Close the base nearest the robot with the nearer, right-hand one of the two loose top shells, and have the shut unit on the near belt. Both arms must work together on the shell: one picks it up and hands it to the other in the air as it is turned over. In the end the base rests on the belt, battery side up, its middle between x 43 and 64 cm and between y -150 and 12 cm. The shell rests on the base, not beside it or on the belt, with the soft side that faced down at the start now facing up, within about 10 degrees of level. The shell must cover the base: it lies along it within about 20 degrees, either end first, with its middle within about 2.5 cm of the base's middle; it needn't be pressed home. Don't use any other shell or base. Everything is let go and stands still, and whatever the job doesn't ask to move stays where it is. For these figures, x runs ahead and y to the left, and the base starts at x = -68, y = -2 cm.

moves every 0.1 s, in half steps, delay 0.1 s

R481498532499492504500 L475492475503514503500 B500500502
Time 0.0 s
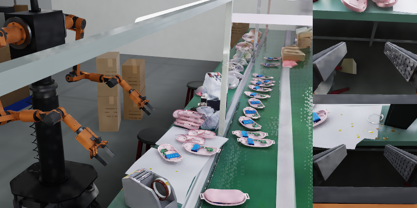C520 R451712612572566477467502405073e317670651 L497725799569567475469497405072e368672852 E500543

R465492558499482509500 L453482455508526506500
R453492579499476511500 L438476441513534508500
R444492591498476513500 L427474434514540510500
R440492596499474515500 L423474429514542510500
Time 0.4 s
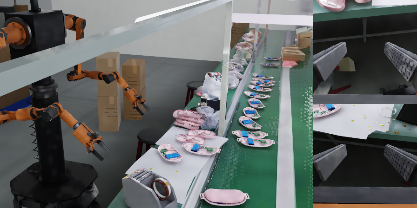C520 R442711627569571486481500402073e311670651 L485721788559573466450500413072e371671857 E500543

R440492598498472513500 L422472425514542510500
R440492596498472513500 L422470425514544510500
R440492598499472515500 L422470425514544510500
R442490598498472513500 L422472425514542510500
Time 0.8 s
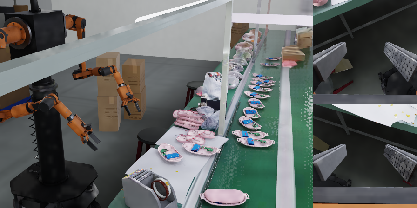C520 R429710650562578500502498400073e305671653 L467715771540581457424502435072e382669860 E500543

R440490598498472513500 L424472426514542510500
R443492593498474513500 L430472431513540508500
R446492590498474513500 L436474437511538509500
R452492582498476511500 L447478448511530507500
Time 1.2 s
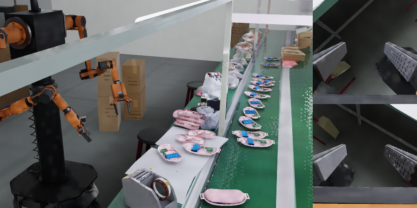C520 R415709671552585511523499403073e304671654 L451710755520588456408501461072e396667853 E500543

R457490574499478511500 L456482458508524506500
R479492539500488506500 L478490478505514503500e526488485
R500496506 L497498499
R505496496 L504500505
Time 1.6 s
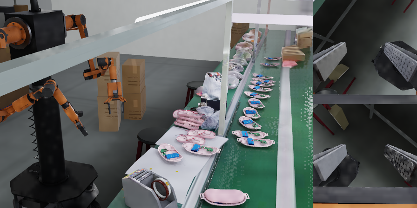C520 R407708685544588518536501407073e305672657 L442706746510590457403499475072e404665845 E500543

R504496494 L504502505
R503496495 L501502504
R503496497 L501500504
R503498497 L501500504
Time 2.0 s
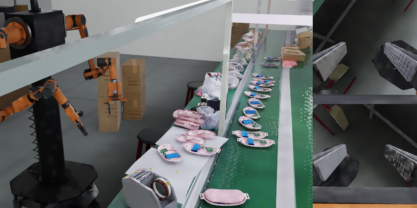C520 R408708684544588518536501407073e305672657 L442706746510590458403499476072e404665845 E500543

hold
hold
B505501500
B510501500
B515501499
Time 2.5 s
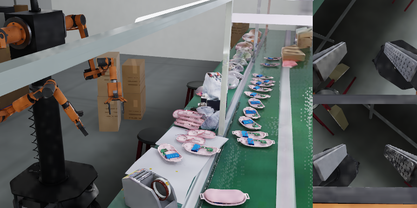C520 R408708684544588518536501407073e306672657 L443706747510590458403499476072e405664845 E500543

B518501500
B519502500
B520502500
B520502500
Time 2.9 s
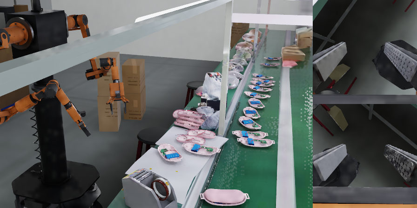C520 R412708683544588518536501407073e309672656 L446706745510590458403499476072e408664844 E500543

B520502500
B520502500
B520502500
B520503500
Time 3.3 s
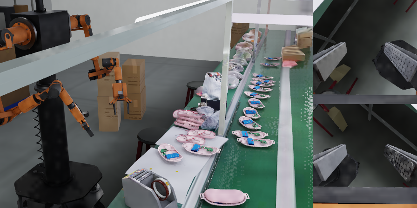C520 R417708682544588518536501407073e314672654 L451706744510590458403499476072e413664842 E500543

B520503500
B520503500
B520502500
B520502500
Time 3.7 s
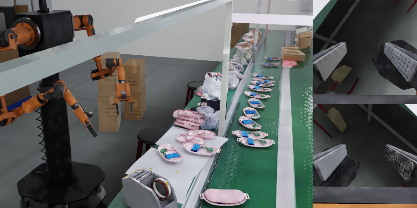C520 R421708680544588518536501407073e319672653 L456706743510590458403499476072e417664841 E500543

B520502500
B520502500
B520502500
B520503500
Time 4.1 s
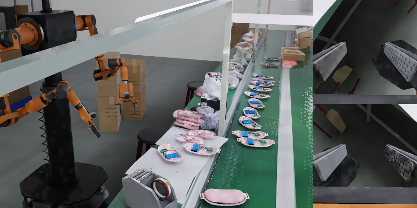C520 R426708679544588518536501407073e323672652 L461706741510590458403499476072e422664840 E500543

B520503500
B520503500
B520502500
B520502500
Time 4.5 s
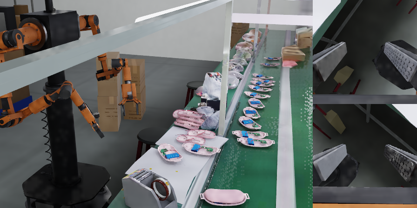C520 R431708678544588518536501407073e328672651 L465706740510590458403499476072e427664839 E500543

B520502500
B519502500
B519502500
B519502500
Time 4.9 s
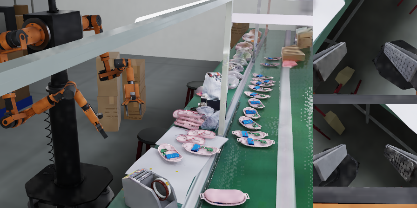C520 R435708676544588518536501407073e333672649 L470706739510590458403499476072e432664837 E500543

B520503500
B520503500
B520503500
B520502500
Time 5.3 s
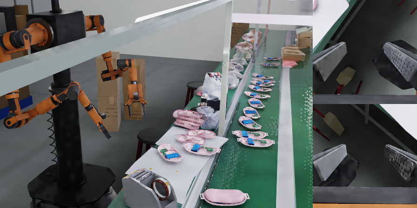C520 R440708675544588518536501407073e337672648 L475706738510590458403499476072e436664836 E500543

B520502500
B520502500
B520502500
B520503500
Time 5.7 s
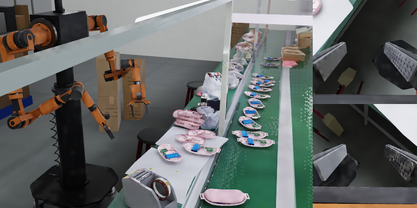C520 R445708674544588518536501407073e342672647 L479706736510590458403499476072e441664835 E500543

B520503500
B520503500
B520502500
B520502500
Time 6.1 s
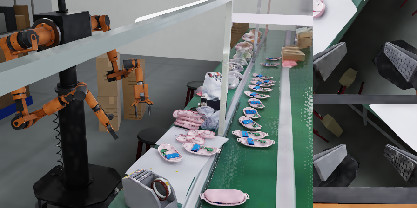C520 R449708673544588518536501407073e347672646 L484706735510590458403499476072e446664834 E500543

B520502500
B520502500
B520502500
B520502500
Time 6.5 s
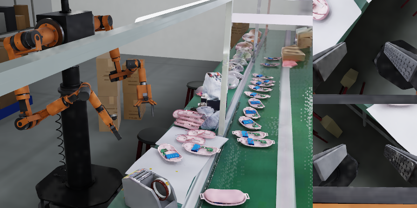C520 R454708671544588518536501407073e352672644 L489706734510590458403499476072e450664832 E500543

B520503500
B520503500
B520503500
B520502500
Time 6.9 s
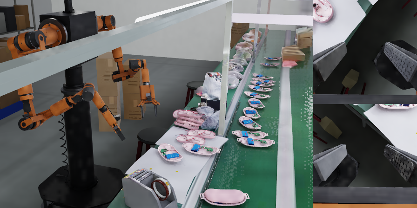C520 R459708670544588518536501407073e356672643 L493706733510590458403499476072e455664831 E500543

B520502500
B520502500
B520502500
B520502500
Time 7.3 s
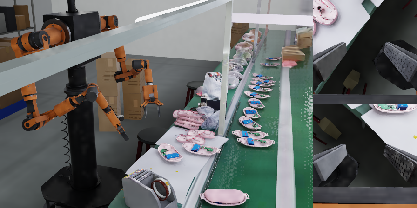C520 R463708669544588518536501407073e361672642 L498706731510590458403499476072e460664830 E500543

B519502500
B519503500
B519503500
B520503500
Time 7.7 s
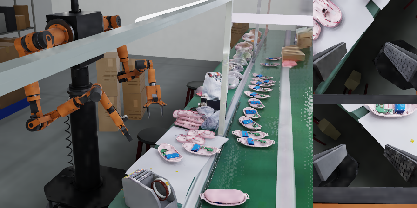C520 R468708668544588518536501407073e366672640 L503706730510590458403499476072e464664828 E500543

B520502500
B520502500
B520502500
B520502500
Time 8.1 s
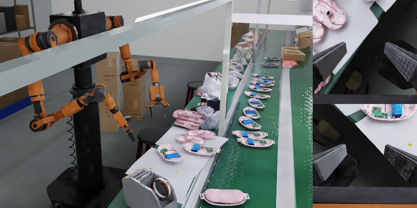C520 R473708666544588518536501407073e370672639 L507706729510590458403499476072e469664827 E500543

B520503500
B520503500
B520503500
B520502500
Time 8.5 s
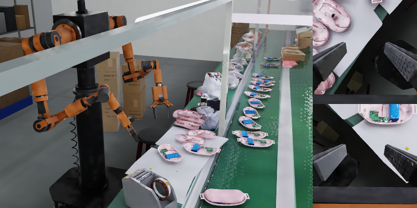C520 R477708665544588518536501407073e375672638 L512706728510590458403499476072e474664826 E500543

B520502499
B520502500
B520502500
B520502500
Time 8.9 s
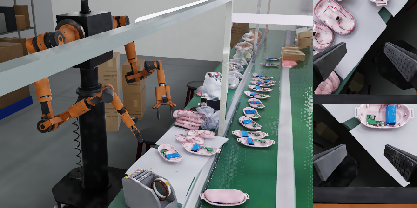C520 R482708664544588518536501407073e380672637 L517706726510590458403499476072e478664825 E500543

B520502500
B520503500
B520503500
B520503500
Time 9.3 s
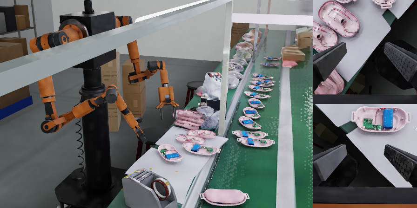C520 R487708662544588518536501407073e384672635 L521706725510590458403499476072e483664823 E500543

B520502500
B520502500
B520502500
B520502500
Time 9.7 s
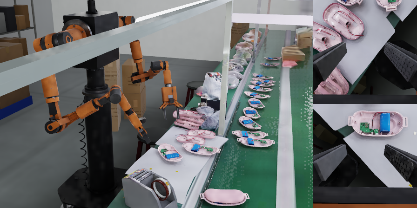C520 R492708661544588518536501407073e389672634 L526706724510590458403499476072e488664822 E500543

B520502500
B520502500
B520503500
B519503500
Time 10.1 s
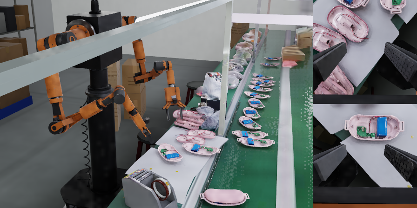C520 R496708660544588518536501407073e394672633 L531706722510590458403499476072e492664821 E500543

B519503500
B519502500
B520502500
B520502500
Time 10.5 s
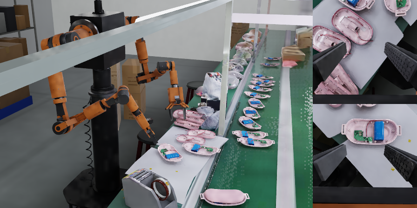C520 R501708659544588518536501407073e398672632 L535706721510590458403499476072e497664820 E500543

B520502500
B520503500
B520503500
B520503500
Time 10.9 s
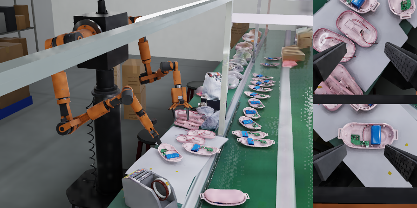C520 R506708657544588518536501407073e403672630 L540706720510590458403499476072e502664818 E500543

B520502500
B520502500
B520502500
B520502500
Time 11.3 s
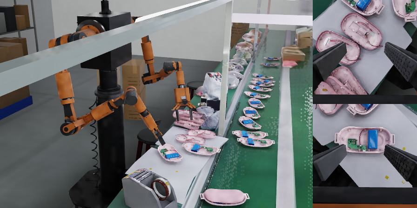C520 R510708656544588518536501407073e408672629 L545706719510590458403499476072e506664817 E500543

B520502500
B520502500
B520503500
B520503500
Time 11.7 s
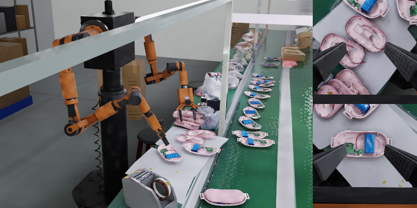C520 R515708655544588518536501407073e412672628 L549706717510590458403499476072e511664816 E500543

B520503500
B520502500
B515502500
B510501500
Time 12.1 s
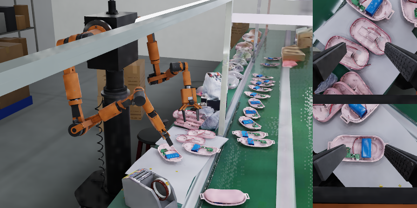C520 R520708654544588518536501407073e417672627 L554706716510590458403499476072e515664815 E500543

B505501500
hold
hold
hold
R509516508499502498477
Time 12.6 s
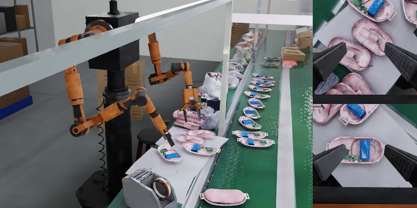C520 R521708653544588518536501407073e418672626 L556706716510590458403499476072e517664814 E500543

R520530514499504498477
R513536513500504500484
R506536506
R503522503
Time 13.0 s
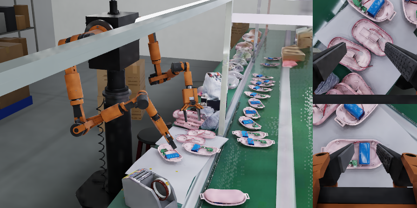C520 R524713654546587516533499406047e418672628 L556706716510590458403499476072e517664814 E500543

R501504502
hold
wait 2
R499516503
R497526503
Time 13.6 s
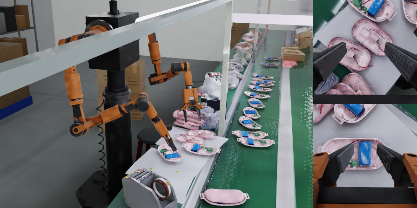C520 R525715655546587516533499406047e417672629 L556706716510590458403499476072e517664814 E500543

R497518503
R499516503
R498518501
R498514501
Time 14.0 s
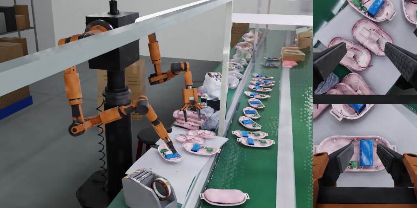C520 R524719656546587516533500406047e415672629 L556706716510590458403499476072e517664814 E500543

R498512501
R500508500
R500506500
R500508500
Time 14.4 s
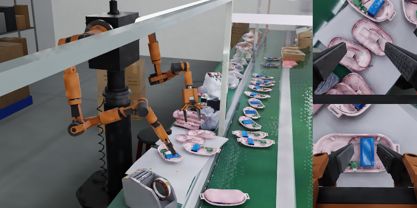C520 R524722656546587516533500406047e414672629 L556706716510590458403499476072e517664814 E500543

R500508500
R500508500
R498506501
hold
